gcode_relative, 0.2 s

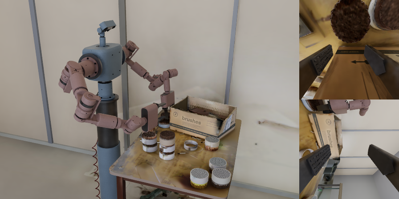R 472 -132 292, 32 95 1, 0 -1 100, 81. L 407 239 94, 11 -4 -99, 23 97 -2, 68. Camera 941 -1679 953, -32 88 -34, 94 34 0

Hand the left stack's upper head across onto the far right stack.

T1 G91 G1 X0.0 Y0.0 Z0.0 A0.0 B0.0 C0.0 S82.0
T2 G91 G1 X-1.3 Y-0.4 Z-0.8 A0.4 B0.3 C0.1 S68.4
